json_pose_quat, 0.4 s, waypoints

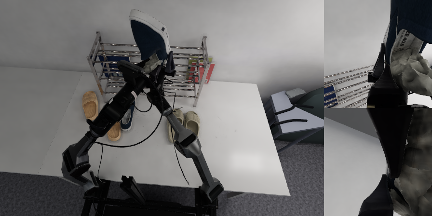R 390 -17 616, 21 -9 97, -41 -91 0, 69. L 336 12 594, 89 -45 4, -45 -89 2, 51. Camera -134 -47 1042, 54 2 -84, 6 -100 2
{"right": {"position": [0.390, -0.017, 0.616], "rotation": [0.209, 0.113, -0.022, 0.971], "gripper": 0.069}, "left": {"position": [0.336, 0.012, 0.594], "rotation": [0.174, 0.675, -0.154, 0.700], "gripper": 0.051}}

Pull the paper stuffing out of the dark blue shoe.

{"right": {"gripper": 0.028}, "left": {"position": [0.344, 0.009, 0.596], "rotation": [0.179, 0.670, -0.155, 0.704], "gripper": 0.046}}
